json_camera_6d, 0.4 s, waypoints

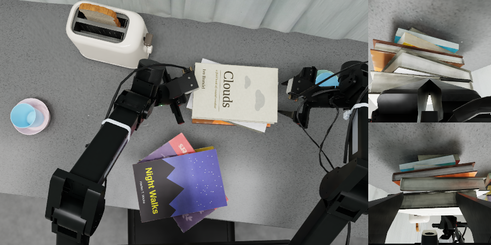R 289 -72 853, -68 -5 73, -25 95 -17, 83. L 14 -88 850, 67 -14 73, -32 -94 10, 0. Camera 961, 2 -10 -99
{"right": {"position": [0.289, -0.072, 0.853], "rotation": [0.688, 0.300, 0.661, -0.252, 0.953, -0.170], "gripper": 0.083}, "left": {"position": [0.014, -0.088, 0.850], "rotation": [-0.673, 0.302, 0.676, -0.318, -0.942, 0.104], "gripper": 0.000}}

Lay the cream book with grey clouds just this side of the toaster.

{"right": {"position": [0.258, -0.057, 0.841], "rotation": [0.639, 0.286, 0.714, -0.238, 0.956, -0.170], "gripper": 0.084}, "left": {"position": [0.042, -0.098, 0.843], "rotation": [-0.660, 0.183, 0.728, -0.122, -0.983, 0.137], "gripper": 0.000}}
